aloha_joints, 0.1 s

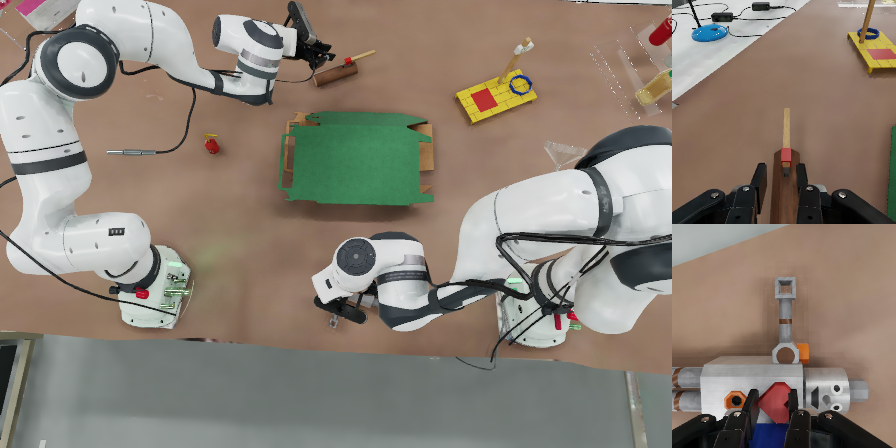R joints 68 14 24 -135 -6 147 -66, -26 -20 72, -3 -2 -100, 29 96 -2, 29. L joints 9 53 -54 -101 -61 182 113, 646 74 129, 35 -73 -59, -90 -43 1, 29. Camera -145 23 1114, 26 0 -96, 5 -100 1
[0.159, 0.918, -0.945, -1.770, -1.066, 3.175, 1.966, 0.32, 1.182, 0.241, 0.418, -2.355, -0.113, 2.567, -1.153, 0.32]

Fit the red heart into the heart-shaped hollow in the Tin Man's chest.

[0.159, 0.918, -0.945, -1.770, -1.066, 3.175, 1.966, 0.33, 1.179, 0.250, 0.418, -2.341, -0.111, 2.567, -1.164, 0.00]
